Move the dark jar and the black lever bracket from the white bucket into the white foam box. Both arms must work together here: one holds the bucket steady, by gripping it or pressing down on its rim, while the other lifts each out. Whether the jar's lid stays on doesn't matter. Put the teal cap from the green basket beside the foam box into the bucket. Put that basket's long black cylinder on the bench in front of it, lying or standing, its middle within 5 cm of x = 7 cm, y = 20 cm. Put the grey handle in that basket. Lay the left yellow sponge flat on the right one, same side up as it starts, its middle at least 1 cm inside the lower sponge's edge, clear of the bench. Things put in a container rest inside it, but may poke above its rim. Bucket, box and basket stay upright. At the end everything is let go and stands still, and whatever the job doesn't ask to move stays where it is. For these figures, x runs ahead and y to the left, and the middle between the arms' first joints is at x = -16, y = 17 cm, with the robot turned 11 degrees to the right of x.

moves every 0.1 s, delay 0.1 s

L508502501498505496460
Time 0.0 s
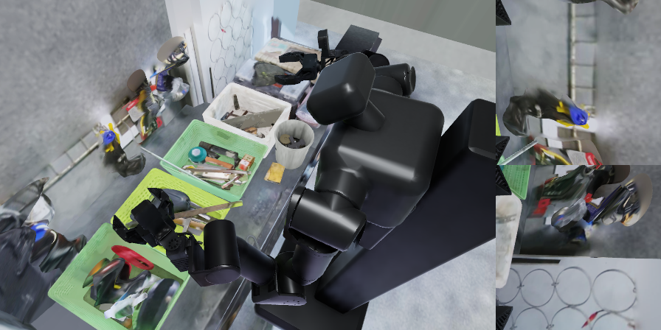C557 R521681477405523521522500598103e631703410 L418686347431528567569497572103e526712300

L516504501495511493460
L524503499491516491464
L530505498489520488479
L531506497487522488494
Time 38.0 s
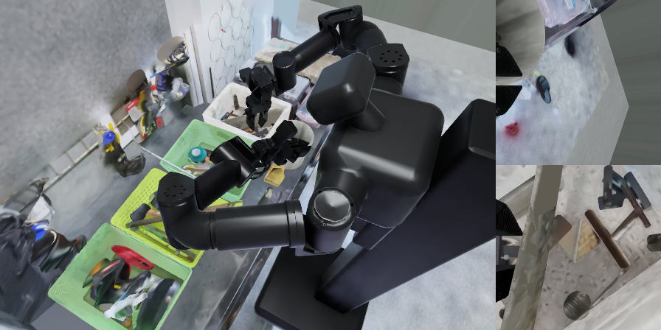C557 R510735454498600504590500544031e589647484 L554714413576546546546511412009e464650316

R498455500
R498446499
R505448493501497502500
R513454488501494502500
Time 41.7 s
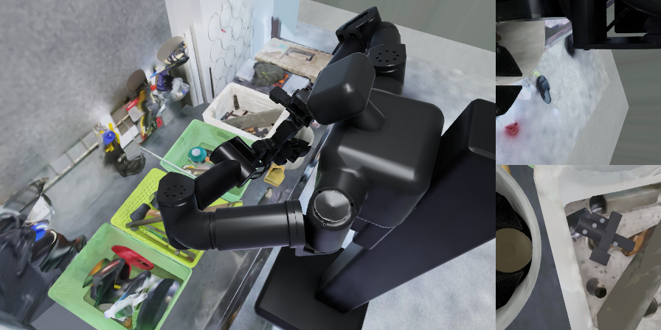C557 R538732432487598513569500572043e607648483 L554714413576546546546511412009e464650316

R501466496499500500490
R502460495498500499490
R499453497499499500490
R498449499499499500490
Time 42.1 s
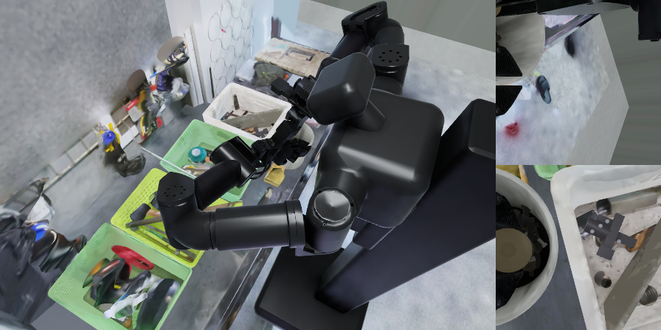C557 R541718430491599510569499572043e608644483 L554714413576546546546511412009e464650316

R496456501
R494465503501500502490
R497482501
R496493501
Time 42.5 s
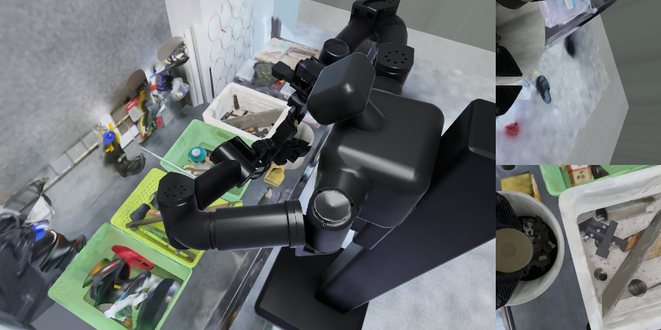C557 R540705430491599509570500572043e609639483 L554714413576546546546511412009e464650316

hold
hold
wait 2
R492498509500502500490
R483498517499506500490
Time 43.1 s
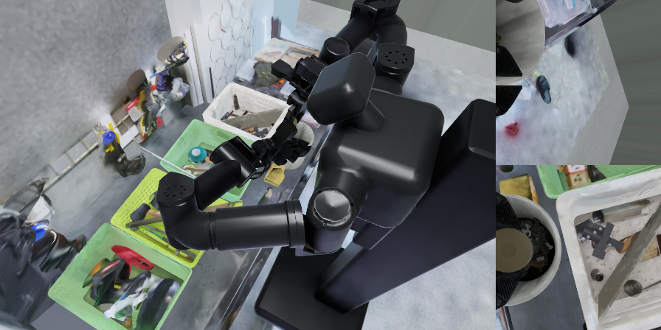C557 R539705431491599509570500572043e608639483 L554714413576546546546511412009e464650316

R470497530499511500490
R463497536499513500490
R457499542499514500490
R455501544499515499490
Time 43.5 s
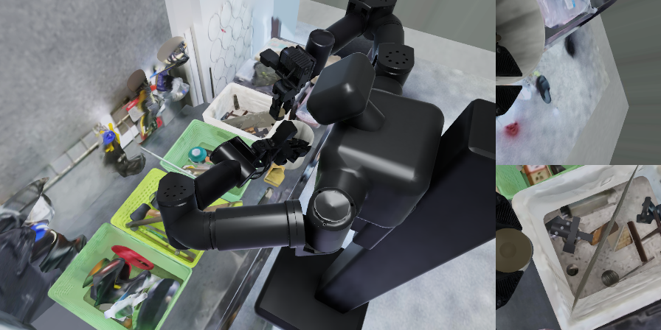C557 R525704445493599509581500559043e603638484 L554714413576546546546511412009e464650316

R454505545499515499490
R454508544499514500490
R460517539499512500490
R467526534499510499490
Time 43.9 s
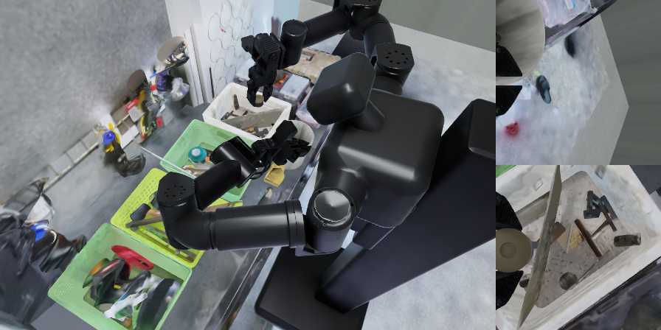C557 R507707463494599509591501541043e593640485 L554714413576546546546511412009e464650316

R481541522499505499490
R491551512
R501557505
R502556504
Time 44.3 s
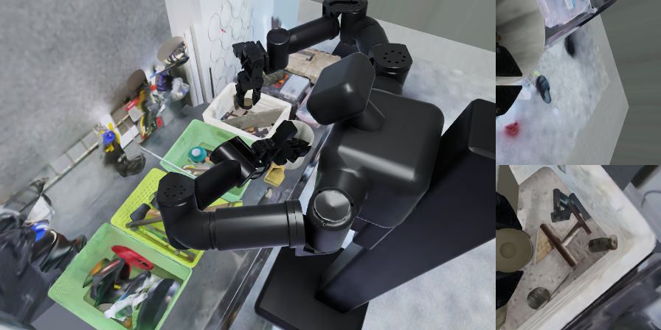C557 R500725470494599509593502537043e587644484 L554714413576546546546511412009e464650316

R503545503
R503535502e495517497
R501526501e496515497
R501523500
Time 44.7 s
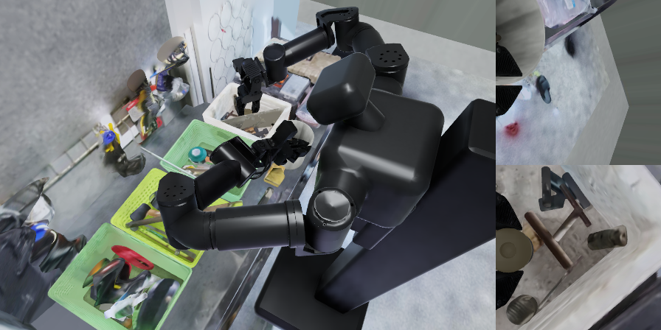C557 R501738471495599509593501537043e585649483 L554714413576546546546511412009e464650316

R500513500499501499514
R501505500500501499512
R501502500500500500510
R501502500
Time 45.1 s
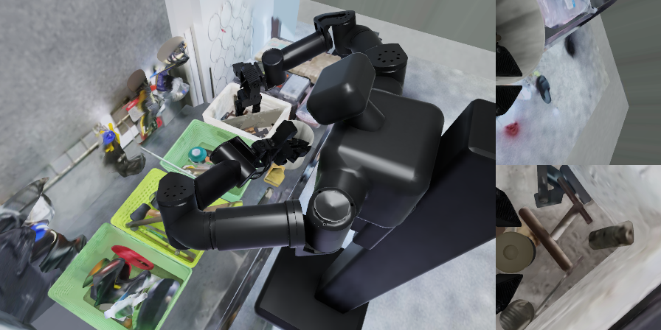C557 R500742471496599509593501537053e584652483 L554714413576546546546511412009e464650316

R501502499
R502501499
R502501499
R501501500
R501502500
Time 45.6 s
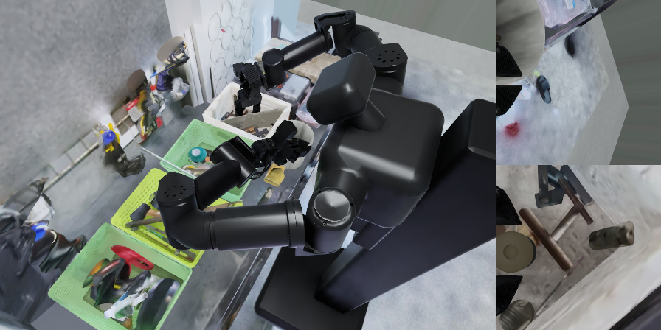C557 R501743471496600509593501537053e584651483 L554714413576546546546511412009e464650316

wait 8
R501486499 L500500500499501500525
R501473498 L500500500499501500525
R499454496 L498488501500500500520
R499444495 L498472504502499500508
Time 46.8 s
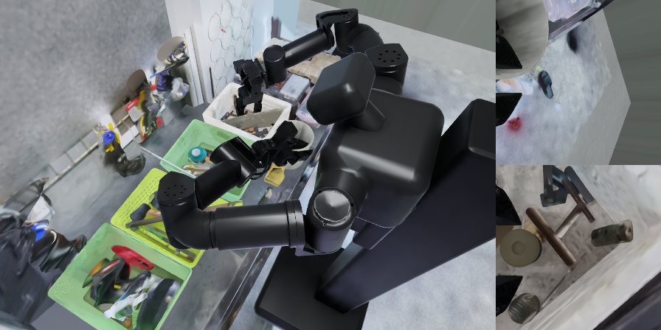C557 R502734470497600508593499537053e585649484 L555715411577548543545508411031e464648315

R493441492501498502500 L494465499502498501500
R488444487501496502500 L489465494502497502500
R475463476501490502500 L479473481501494503500
R464480467502484502500 L472479471501491504500
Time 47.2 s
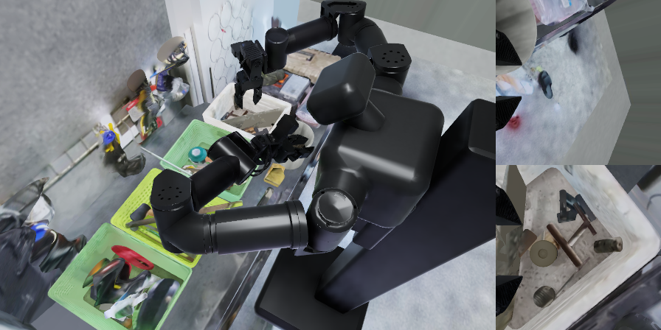C557 R497714465495599509590501543053e582644483 L552704406574549545548508413032e465641305

R459493460502481501534 L466484462499489505500
R455498458502480502534 L463484458498488506500
R453501456502479502526 L465484462499489505500
R453501456502479501510 L468484468500490504500e537501429
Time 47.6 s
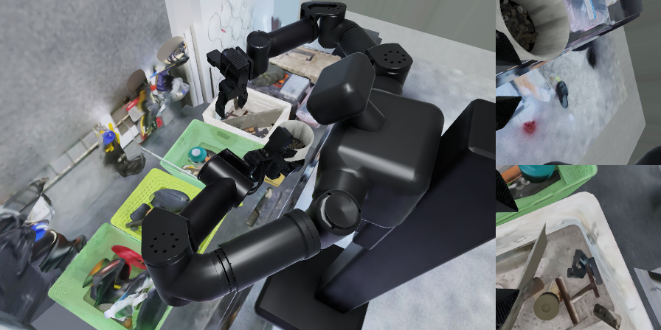C557 R480713448490599510574501567086e564643478 L539701388564557552559507419032e471635280

R453501456502480502500 L475487478501492504500
R452501457502480502500 L481489486501493503500
R456514462502482501500 L489492495501496502500
R459526468501485502500 L494493502502498501500
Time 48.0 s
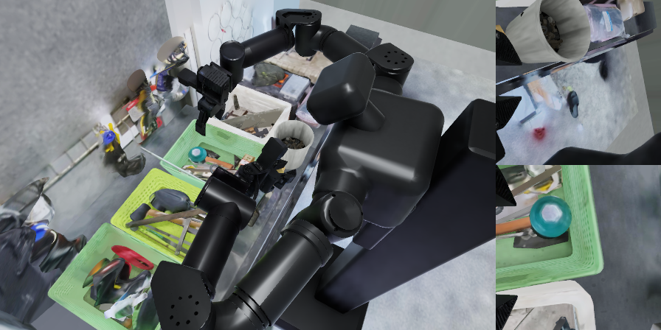C557 R460715431485598509551500586088e545644466 L532699380558560556565507425032e480636263

R472541482501491500500 L498495504
R482549493501496499500 L498496504
R492542500 L498496504
R497531501 L498496503
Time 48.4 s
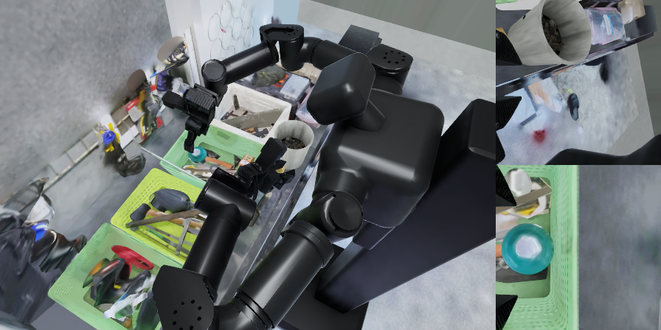C557 R451732426484598508543500590088e535648456 L532698380558560556565507425032e481636262

R498515501 L498496503
R500505499 L498496504
L498496504
L498496504
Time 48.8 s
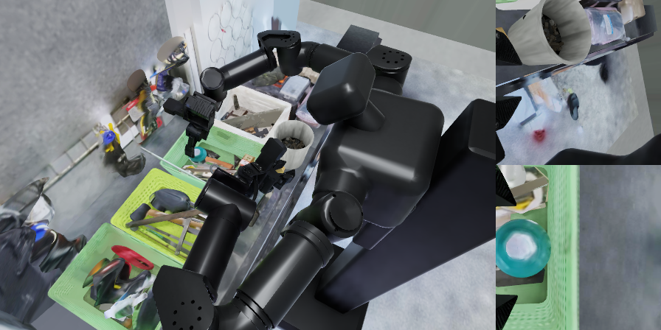C557 R451736427484598508543499590088e534651454 L532698380558559556565507425032e481636262

L498496503
L498496503
L498497503
L498497503
L498497503
L498497503
L498497503
L498498501
L499498501
hold
